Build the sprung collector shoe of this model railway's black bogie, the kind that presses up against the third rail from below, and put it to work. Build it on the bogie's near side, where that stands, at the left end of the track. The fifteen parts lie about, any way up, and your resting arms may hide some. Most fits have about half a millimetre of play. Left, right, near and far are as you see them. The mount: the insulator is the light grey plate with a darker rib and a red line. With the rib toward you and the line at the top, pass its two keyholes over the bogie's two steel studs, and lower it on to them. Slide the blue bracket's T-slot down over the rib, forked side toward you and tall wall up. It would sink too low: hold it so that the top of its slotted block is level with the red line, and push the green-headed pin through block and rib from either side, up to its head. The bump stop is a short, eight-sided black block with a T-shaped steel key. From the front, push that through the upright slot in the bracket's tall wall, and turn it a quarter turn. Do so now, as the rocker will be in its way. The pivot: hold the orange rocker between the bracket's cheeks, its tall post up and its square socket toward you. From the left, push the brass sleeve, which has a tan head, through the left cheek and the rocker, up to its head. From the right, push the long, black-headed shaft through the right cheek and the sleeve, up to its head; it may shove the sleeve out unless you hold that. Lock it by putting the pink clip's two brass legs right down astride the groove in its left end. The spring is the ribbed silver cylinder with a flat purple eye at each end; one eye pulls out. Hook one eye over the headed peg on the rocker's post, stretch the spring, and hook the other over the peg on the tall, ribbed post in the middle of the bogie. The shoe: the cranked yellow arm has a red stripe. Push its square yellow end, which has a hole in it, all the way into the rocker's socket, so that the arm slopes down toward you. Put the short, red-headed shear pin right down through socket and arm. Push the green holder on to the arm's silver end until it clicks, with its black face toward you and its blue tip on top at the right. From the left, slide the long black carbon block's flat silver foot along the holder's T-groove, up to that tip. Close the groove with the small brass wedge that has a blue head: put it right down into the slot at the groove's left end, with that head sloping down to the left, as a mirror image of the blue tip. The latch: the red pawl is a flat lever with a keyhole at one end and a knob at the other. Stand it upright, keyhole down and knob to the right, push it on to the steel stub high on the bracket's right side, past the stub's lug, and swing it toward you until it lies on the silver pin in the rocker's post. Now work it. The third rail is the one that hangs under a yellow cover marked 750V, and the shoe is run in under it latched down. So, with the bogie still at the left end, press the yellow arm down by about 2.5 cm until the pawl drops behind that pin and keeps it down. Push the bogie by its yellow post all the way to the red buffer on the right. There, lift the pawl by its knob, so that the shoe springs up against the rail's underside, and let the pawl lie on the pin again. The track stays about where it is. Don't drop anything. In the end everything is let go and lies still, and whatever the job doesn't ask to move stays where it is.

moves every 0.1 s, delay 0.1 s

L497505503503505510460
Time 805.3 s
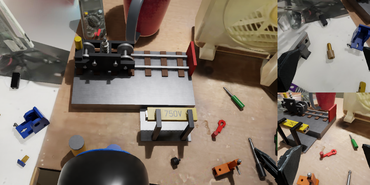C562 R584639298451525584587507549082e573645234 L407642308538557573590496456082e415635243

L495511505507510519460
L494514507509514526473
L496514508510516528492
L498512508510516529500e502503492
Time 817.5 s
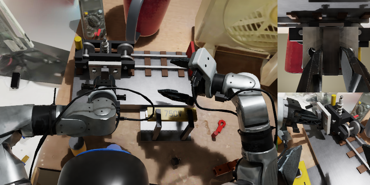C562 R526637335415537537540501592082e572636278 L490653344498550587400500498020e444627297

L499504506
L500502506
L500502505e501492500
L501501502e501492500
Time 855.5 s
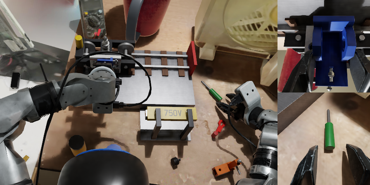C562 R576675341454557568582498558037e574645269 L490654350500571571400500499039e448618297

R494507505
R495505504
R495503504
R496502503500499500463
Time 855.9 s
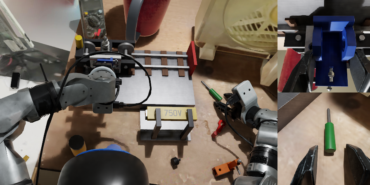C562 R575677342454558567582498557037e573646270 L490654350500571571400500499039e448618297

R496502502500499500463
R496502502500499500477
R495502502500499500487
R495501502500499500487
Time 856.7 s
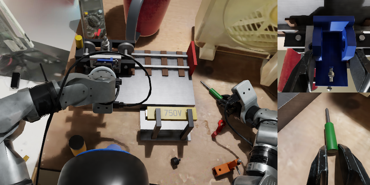C562 R575677342454558568582498557014e573646271 L490654350500571571400500499039e448618297

R496502501
R496502502
R496502501
R497501501
R497501501
R497501501
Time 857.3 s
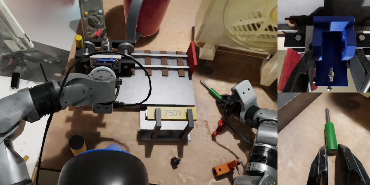C562 R575677343454557568582498557014e573646271 L490654350500571571400500499039e448618297

R497501501
R497501501
R497501501
R497501501
R497501501
R498501500
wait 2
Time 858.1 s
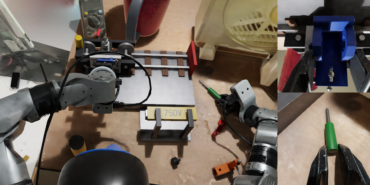C562 R574677343453557567581498558014e573646271 L490654350500571571400500499039e448618297

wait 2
R500493500
R500486500
R501467492503494496490
R502450485507487494490
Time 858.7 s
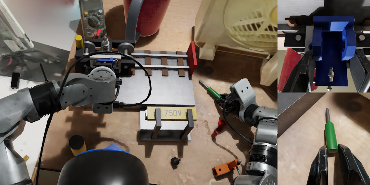C562 R574675342454559566581497559014e573645271 L490654350500571571400500499039e448618297

R492443486512480492490
R481442491515476492490
R467452502516474493490
R458460511517474494490
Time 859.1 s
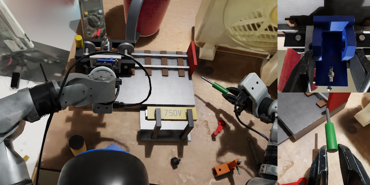C562 R570657339444556562564482574014e576639269 L490654350500571571400500499039e448618297

R450473513515473492490
R448485509511473490490
R448492504510473489490
R448497502510474488490
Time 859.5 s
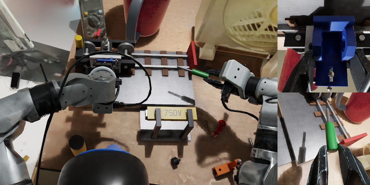C562 R552647343430551550534463586014e573637277 L490654350500571571400500499039e448618297

R450508509516477492490e486505520
R449513517521480496490e480511523
R451520522523485504490
R451522522523489508490
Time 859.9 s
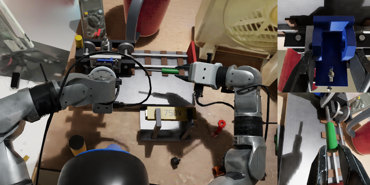C562 R533650347421548539507445583014e566640285 L490654350500571571400500499039e448618297

R460518516519493508490
R467514509515494507490
R482505504509496504490
R492499502505498502490
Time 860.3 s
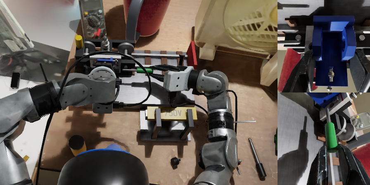C562 R519658352414533538505431572014e557647290 L490654350500571571400500499039e448618297

R498496501
R497495501
R497495500
R498496500
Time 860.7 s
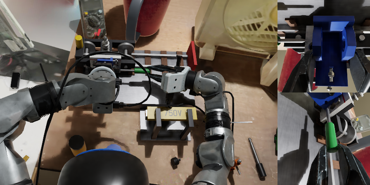C562 R518659352413532538505429570014e556648291 L490654350500571571400500499039e448618297

R498496500
R499497501
R499497501
R499497501
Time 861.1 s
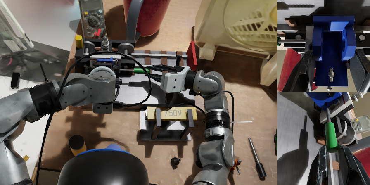C562 R518659352413532538505429570014e556648291 L490654350500571571400500499039e448618297

R498496500
R498496500
R498496500
R499497501
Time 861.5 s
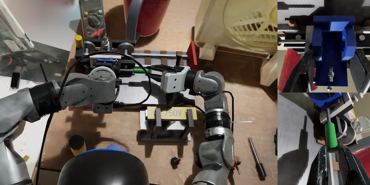C562 R518658352413532538505429570014e556648291 L490654350500571571400500499039e448618297

R499497501
R499497501
R498497500
R498496500
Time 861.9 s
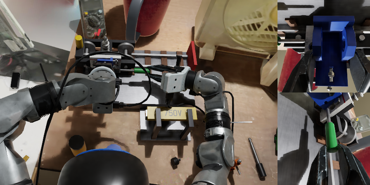C562 R518659352413532538505429570014e556648291 L490654350500571571400500499039e448618297

R495499500504499501490
R492502500507500501490
R492502500506500500490
R492501499
R492498500
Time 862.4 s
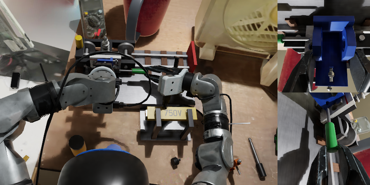C562 R516659353414530540505425566014e556649290 L490654350500571571400500499039e448618297

R493499500
R495500500
R496499499
R498499499
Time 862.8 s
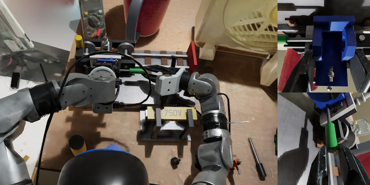C562 R515659353414530540505425566014e556649290 L490654350500571571400500499039e448618297

R498499499
hold
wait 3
R497499500
R496499500
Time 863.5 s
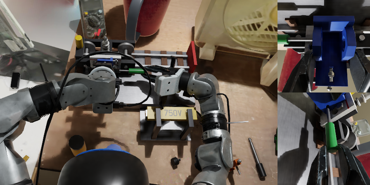C562 R514659352413530540505425566014e556649290 L490654350500571571400500499039e448618297

R494500500
R494500499
R494500499
R494500499
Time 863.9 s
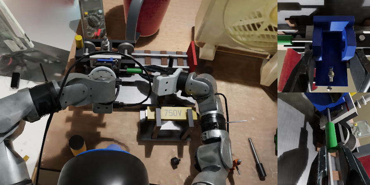C562 R513659352413529540505425566014e556650290 L490654350500571571400500499039e448618297

R496500500
R497500500
hold
hold
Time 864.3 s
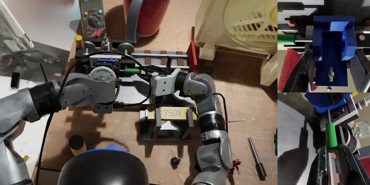C562 R512659352413529540505425566014e556650290 L490654350500571571400500499039e448618297

hold
R497500500
R495500500
R494500500
R493500500
R495500500
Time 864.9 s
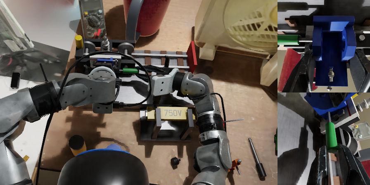C562 R510659352413529540505425566014e555650290 L490654350500571571400500499039e448618297

R496500500
R497500500
R497500500
R497500500
R497500500
R497500500
R497500499
R498500500
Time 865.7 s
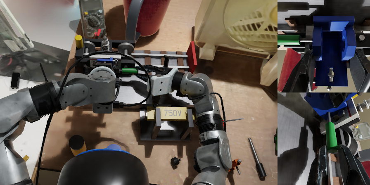C562 R510659352414530540504425565014e555650290 L490654350499571571400500499039e448618297

R498500500
R498500500
R498500500
R498500500
R494500499
R490500499
R488500499499500500490
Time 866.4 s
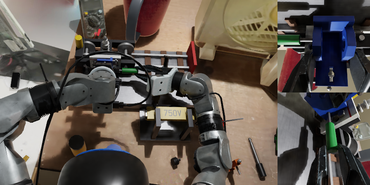C562 R510659352414530541505425565014e555650290 L490654350499571571400500499039e447618297

R489500499
R490500499
R490501499 L502501499
R490501499 L502501499
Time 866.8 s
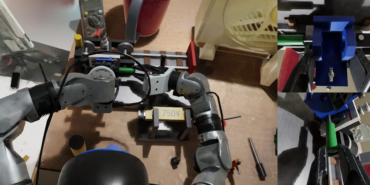C562 R508659352414531541504425566014e555651290 L489654350499571571400500498039e447618297

R488501499 L502501499
R489500499 L502501499
R491500499 L502501499
R492501498 L503501499
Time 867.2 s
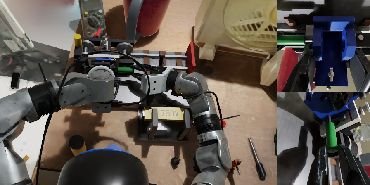C562 R507659353415532542504425566013e555651290 L489654350498570571400499498039e447618297

R492500498 L503501499
R492500499 L503501499
R492500498 L502501499
R492500498 L502501499
R492500498 L503501499
R492500499 L503501499
R492500499 L503501499
R493500498 L502501499
R493500498 L502501499
R493500498 L502501499
R494501498 L503501499
R494500498 L502501499
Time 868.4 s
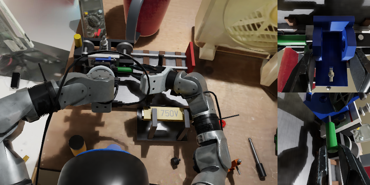C562 R506659353415532542504425566013e555651290 L489654350498570571400499498039e447618297

R494500498
R494500498
R494500498 L502500499
R495500498 L502501499
R495500498
R495501498
R495500498
R495500498
R496501498498500502490
R498501498497500501490
R500502498495500501490
R502502498495500500490
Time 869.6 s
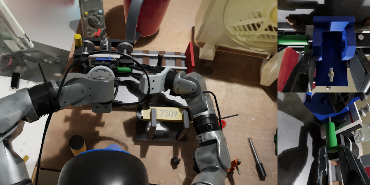C562 R506659353415532542505426567013e555651290 L489654350499570571400500498039e447618297

R502502498496500500490
R502502497497500499490
R499502497
R497502497
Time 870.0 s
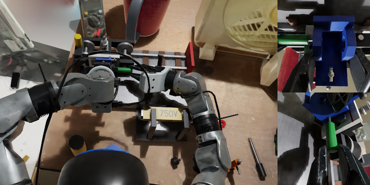C562 R506659353415533541506429570013e555651289 L489654350499570571400500498039e447618297

R496501498
R495501498
R494500498
R493500498
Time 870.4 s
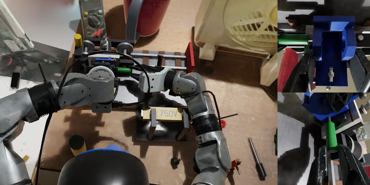C562 R506659353416534542506429570013e555651289 L489654350498570571400500498039e447618297

R494499498
R495499498
R495499498
R495499498
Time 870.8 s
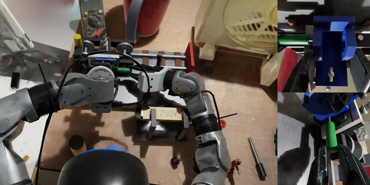C562 R505659353416535542506429570013e555651289 L489654350498570571400499498039e447618297

R495499498
R495499498
R495498498
R496498499
R496498499
R496499498
R496499498
R497500498
R497500498
R497500498
R497500498
R497500498
R497500498
R497500497
R498501496
R498500496499500501490
R498500496
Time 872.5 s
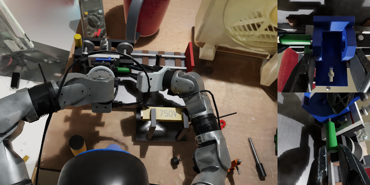C562 R505659353416535542506429570013e555651289 L489654350498570571400500498039e447618297

R498499496
R499498497
R499498498
R498497498
